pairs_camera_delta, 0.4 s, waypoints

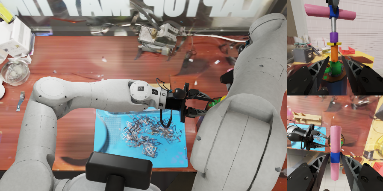R 285 -16 813, 1 40 92, 99 -10 4, 36. L 241 36 936, 99 14 -7, -15 90 -40, 43. Camera 1121, 0 -42 -91

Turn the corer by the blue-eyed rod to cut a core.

R: position x=+0 y=-2 z=-8 rotation rx=-0.4 ry=+0.2 rz=+0.1 grip=+2 | L: position x=+0 y=+0 z=+0 rotation rx=-0.1 ry=+0.0 rz=+0.0 grip=+1
